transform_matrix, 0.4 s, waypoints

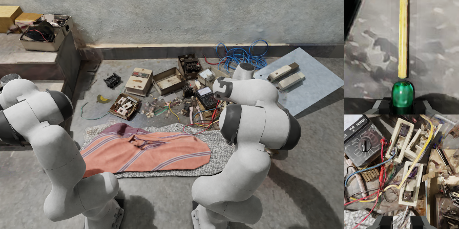R 541 -387 208, 0 0 -100, -18 -98 0, 17. L 453 706 169, -3 14 -99, 21 -97 -15, 23. Camera -179 -43 1141, 56 -1 -83, 2 -100 3
right matrix: 0.984 -0.179 -0.004 0.541 -0.179 -0.984 0.003 -0.387 -0.004 -0.002 -1.000 0.208; gripper: 0.017
left matrix: 0.977 0.210 -0.028 0.453 0.212 -0.967 0.144 0.706 0.003 -0.147 -0.989 0.169; gripper: 0.023

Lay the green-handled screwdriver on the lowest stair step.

right matrix: 0.984 -0.178 -0.003 0.541 -0.178 -0.984 0.003 -0.387 -0.004 -0.002 -1.000 0.208; gripper: 0.019
left matrix: 0.977 0.209 -0.037 0.452 0.212 -0.966 0.147 0.704 -0.005 -0.152 -0.988 0.168; gripper: 0.043
